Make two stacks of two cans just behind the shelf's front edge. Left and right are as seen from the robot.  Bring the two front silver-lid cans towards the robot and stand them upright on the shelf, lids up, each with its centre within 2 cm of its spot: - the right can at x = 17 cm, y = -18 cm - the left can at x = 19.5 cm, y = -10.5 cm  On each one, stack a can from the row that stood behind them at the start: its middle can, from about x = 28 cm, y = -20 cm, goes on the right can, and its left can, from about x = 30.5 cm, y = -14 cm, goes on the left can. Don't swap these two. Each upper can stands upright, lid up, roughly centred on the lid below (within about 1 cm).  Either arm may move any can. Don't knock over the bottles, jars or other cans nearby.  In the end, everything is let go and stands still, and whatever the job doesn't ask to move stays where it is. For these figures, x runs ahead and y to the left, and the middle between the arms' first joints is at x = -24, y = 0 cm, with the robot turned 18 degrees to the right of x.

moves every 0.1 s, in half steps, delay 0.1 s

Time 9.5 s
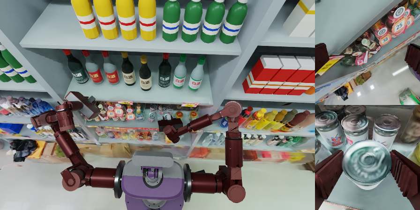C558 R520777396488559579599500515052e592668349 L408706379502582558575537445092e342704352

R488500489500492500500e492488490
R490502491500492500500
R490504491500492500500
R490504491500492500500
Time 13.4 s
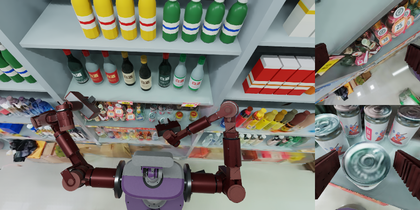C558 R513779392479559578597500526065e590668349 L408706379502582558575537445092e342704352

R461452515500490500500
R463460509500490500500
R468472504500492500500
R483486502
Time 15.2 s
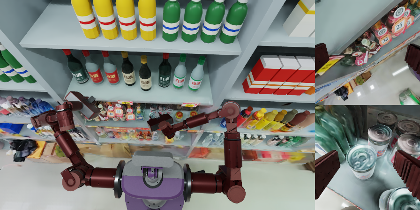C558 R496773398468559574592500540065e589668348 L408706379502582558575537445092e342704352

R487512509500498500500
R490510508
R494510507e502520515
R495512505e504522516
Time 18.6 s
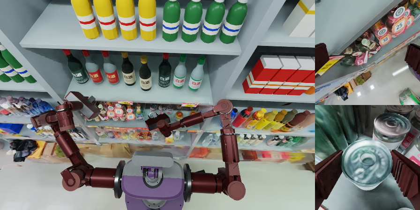C558 R492782403467560573591500541052e589682357 L408706379502582558575537445092e342704352

R500500500500500500494
R500500500500500500494
R498486491500498500494
R498472483500496500504
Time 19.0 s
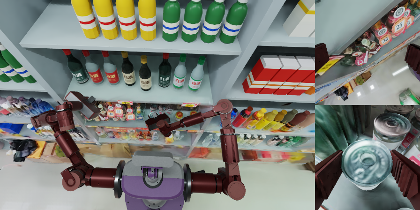C558 R492781402467560573591500541052e589681357 L408706379502582558575537445092e342704352

R499480479
R500492482
R498496483500498500500
R498496485
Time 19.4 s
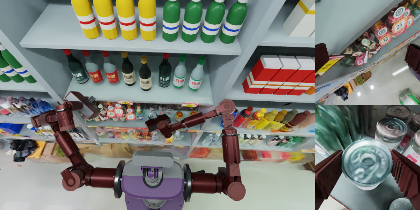C558 R492778398466560573590500543052e590679356 L408706379502582558575537445092e342704352

R499498485500498500500
R499502485
R499502487500498500500
R499502489
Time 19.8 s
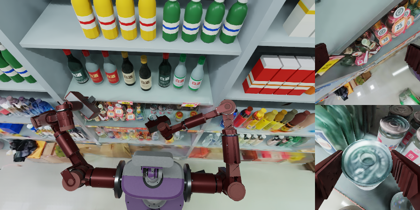C558 R492778395465560572590500544052e590678355 L408706379502582558575537445092e342704352

R500502492500498500500
R500502494
R500504494
R500506494
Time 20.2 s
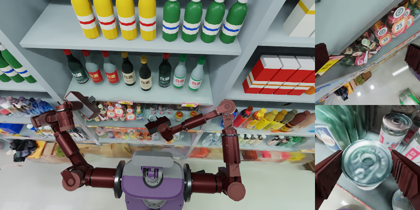C558 R492779394464560572589500545052e590678355 L408706379502582558575537445092e342704352

R499506496
R499504496
R499504496
R499502496500498502500
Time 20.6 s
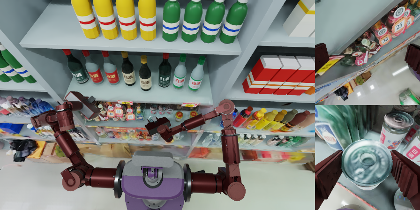C558 R491779393464559572589500545052e589679356 L408706379502582558575537445092e342704352

R500502498
R500504500
R500504498
R500504498
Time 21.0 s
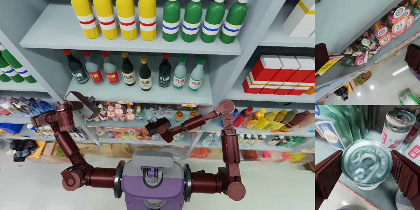C558 R491780392463559572589501546052e589679356 L408706379502582558575537445092e342704352

R500504498
R499504498
R499504498
R500506498
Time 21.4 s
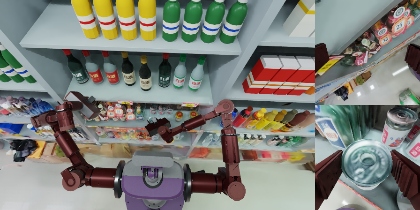C558 R491781392462559571589501546052e589680356 L408706379502582558575537445092e342704352

R500506498
hold
hold
Re503508505
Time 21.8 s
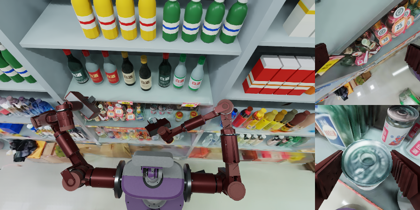C558 R491782391463559571589501546052e589680357 L408706379502582558575537445092e342704352

Re503508505
hold
hold
hold
R500500500500500500514
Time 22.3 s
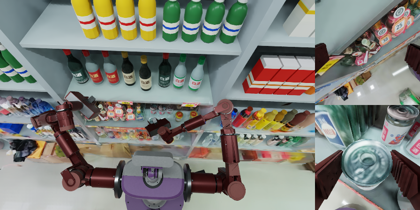C558 R491782391463559571589501546052e589681357 L408706379502582558575537445092e342704352

R500500500500500500509
hold
hold
hold
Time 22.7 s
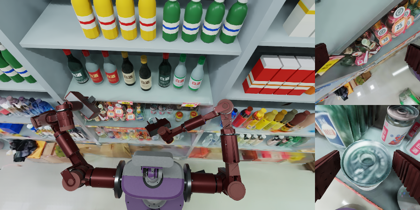C558 R491782391463559571589501546061e589681357 L408706379502582558575537445092e342704352

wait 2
R496484509
R493468519
R505458530500508500500
R516454537500514500500
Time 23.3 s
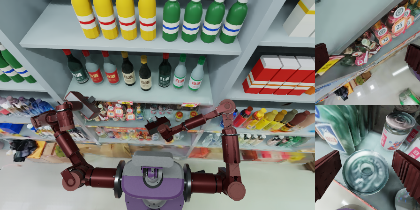C558 R491777395464560572590501544061e591678356 L408706379502582558575537445092e342704352

R519462532500512500500
R518472525500510500500
R509486515
R503496505
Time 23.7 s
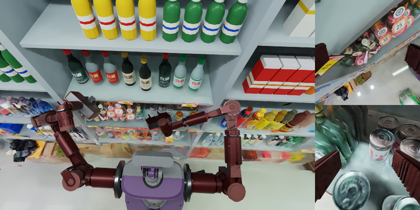C558 R495771400470560574593500537061e593675354 L408706379502582558575537445092e342704352

hold
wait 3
R500510506500502500500
R502518515500504500500
R502520517500506500500
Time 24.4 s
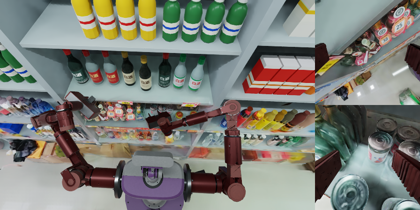C558 R495772402471559575593501536061e592676354 L408706379502582558575537445092e342704352

R501512511
R501514511
R504520516500504500500
R504522517
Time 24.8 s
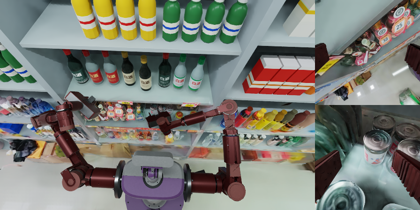C558 R495775405473559576594500533061e591679356 L408706379502582558575537445092e342704352

R502518515500504500500
R502518515500506500500
R502518517
R502518517500504500500
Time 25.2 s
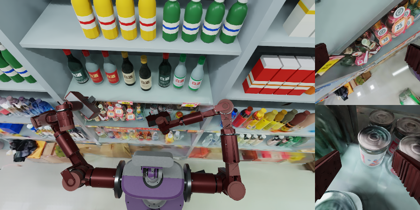C558 R496779408476559577595500530061e589682358 L408706379502582558575537445092e342704352

R501512513e501524511
R499506512e506522510
R500506516
R496506516
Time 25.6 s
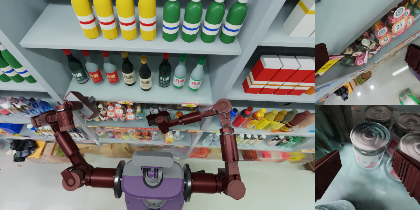C558 R496781412477559577596500529061e589685359 L408706379502582558575537445092e342704352

R497504514
R497502514
R497500512
R497500512
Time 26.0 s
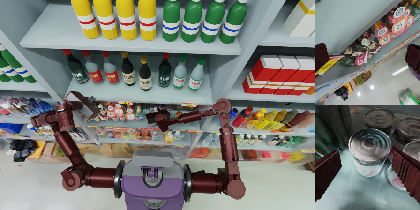C558 R495781415477559577596500529061e589687360 L408706379502582558575537445092e342704352

R498500510e504518507
R498500508e506518508
R498502508
R496500507
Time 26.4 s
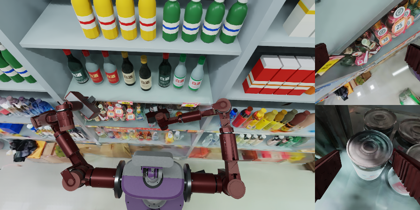C558 R495782417477559577596500529061e590689361 L408706379502582558575537445092e342704352

R496500507
R499500506
R499500506
R499500506
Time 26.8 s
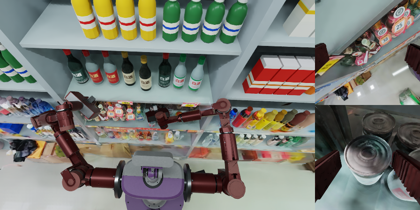C558 R495782418477559577596500528061e590689361 L408706379502582558575537445092e342704352

R499500504e503514505
R500500502e505516505
R499500504
R499500506
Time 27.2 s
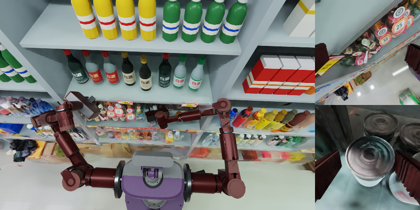C558 R494782419477559577596500529061e591691362 L408706379502582558575537445092e342704352

R499500504
R497500503
R497500505
R499500504
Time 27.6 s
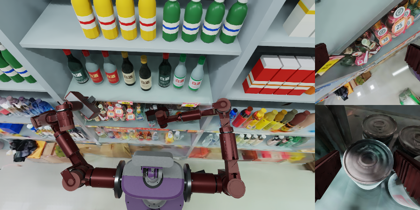C558 R494782420477559577596500528061e591691362 L408706379502582558575537445092e342704352

R499500504
R499500504
Re503512505
Re503512505
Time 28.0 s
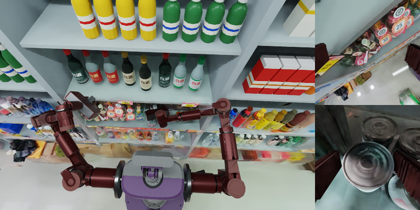C558 R494782420477559577596500529061e591692362 L408706379502582558575537445092e342704352

hold
hold
hold
R500502500500502500494
R500500500500502500494
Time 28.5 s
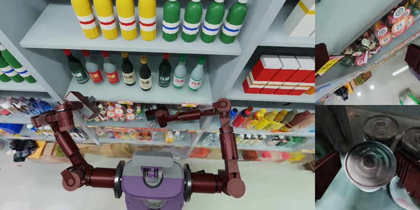C558 R494782421477559577596500528058e591693362 L408706379502582558575537445092e342704352

R500500500500500500489
R500500500500500500489
R500500500500500500489
R500500500500500500494
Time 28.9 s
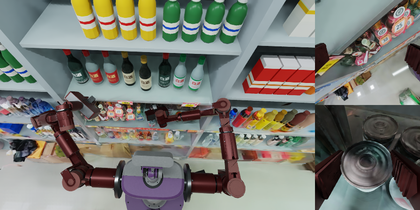C558 R494782421477559577596500528051e591693362 L408706379502582558575537445092e342704352

R500500500500500500494
R502482492500500500494
R504462484500500500504
R502444474500496500500
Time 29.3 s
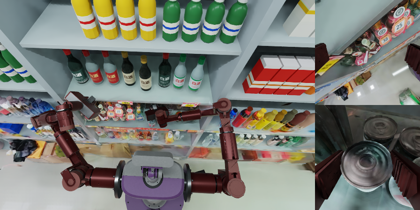C558 R494779419477560577596500528051e593690361 L408706379502582558575537445092e342704352

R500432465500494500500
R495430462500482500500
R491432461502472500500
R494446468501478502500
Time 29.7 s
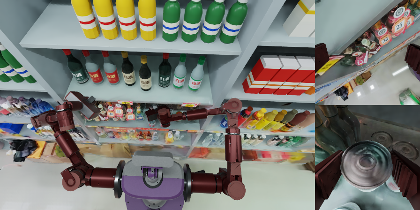C558 R493764411468559574591500540051e599682357 L408706379502582558575537445092e342704352

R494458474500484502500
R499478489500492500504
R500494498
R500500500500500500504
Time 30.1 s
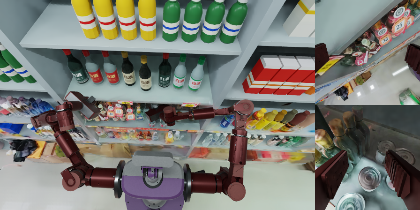C558 R492758408462559571589501546043e605678354 L408706379502582558575537445092e342704352

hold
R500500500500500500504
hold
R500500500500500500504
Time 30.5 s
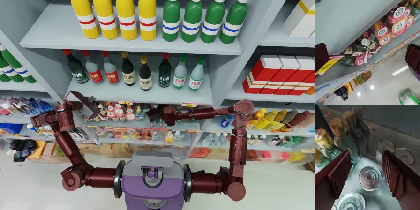C558 R492758408462559571589501547035e605678354 L408706379502582558575537445092e342704352

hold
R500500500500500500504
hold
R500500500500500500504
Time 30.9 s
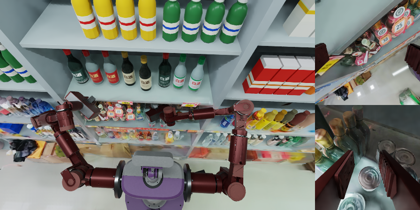C558 R492758408462559571589501547028e605678354 L408706379502582558575537445092e342704352

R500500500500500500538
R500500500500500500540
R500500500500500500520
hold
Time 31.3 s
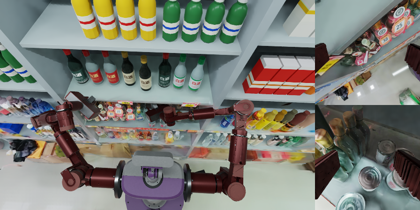C558 R492758408462559571589501547065e605678354 L408706379502582558575537445092e342704352

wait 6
R501512502500504500505
R503524505500506500505
R503528503500506500500
R501520502
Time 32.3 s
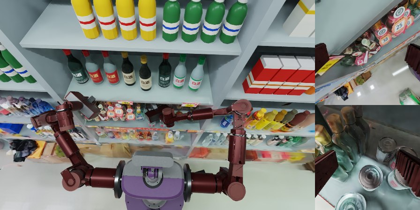C558 R492762408464559572590501544070e603680355 L408706379502582558575537445092e342704352

R501520502500504500500
R503526505500508500500
R501528504500508498500
R501524502500506498500
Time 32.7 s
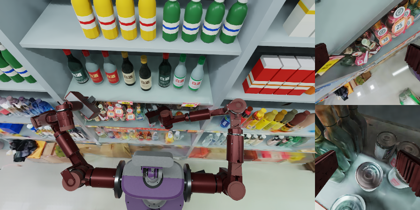C558 R493767408468559574592500540070e600682357 L408706379502582558575537445092e342704352

R502522500
R501522502500504500500
R501522502
R500518500
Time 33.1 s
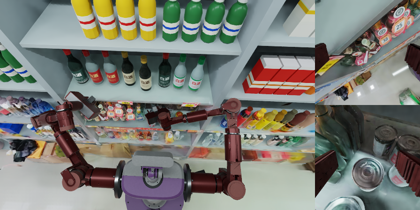C558 R493772409470559575593500537070e597685359 L408706379502582558575537445092e342704352

R502516500
R502516500
R500514502
R500512502
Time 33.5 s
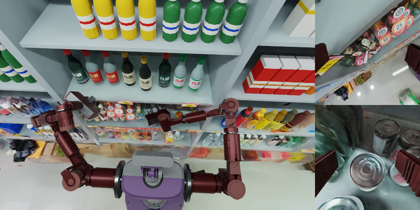C558 R493775409470559575593500537070e596687360 L408706379502582558575537445092e342704352

R502512500
R502508500
R500506500
R500508500
